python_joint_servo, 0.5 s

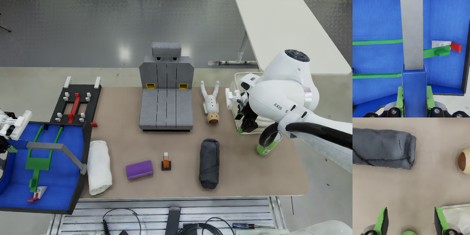R joints 18 -20 -5 -132 10 113 -77, 425 -272 199, -3 21 -98, 100 -4 -4, 59. L joints 2 -45 8 -135 6 90 102, 298 485 291, -3 -1 -100, -100 8 3, 25. Camera 0 2 897, 55 -3 -83, -2 -100 3
right.servo_j([0.323, -0.357, -0.088, -2.302, 0.173, 1.967, -1.347])
right.gripper.move(0.059)
left.servo_j([0.041, -0.787, 0.142, -2.364, 0.100, 1.567, 1.782])
left.gripper.move(0.025)

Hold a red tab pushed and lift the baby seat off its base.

right.servo_j([0.256, -0.429, -0.134, -2.343, 0.034, 1.917, -1.416])
right.gripper.move(0.075)
left.gripper.move(0.000)
